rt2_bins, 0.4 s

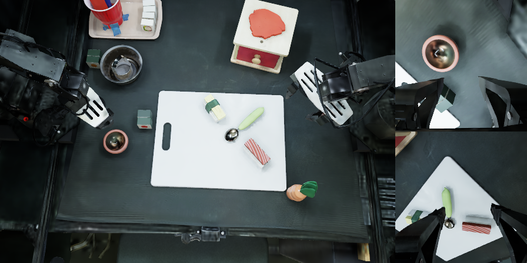R -6 -209 125, 15 15 -98, -71 -68 -21, 61. L -41 284 89, -9 -11 -99, 68 72 -15, 45. Camera -289 27 845, 28 2 -96, 4 -100 -1

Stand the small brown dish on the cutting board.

0 128 128 128 129 128 128 0 119 129 125 126 130 125 67
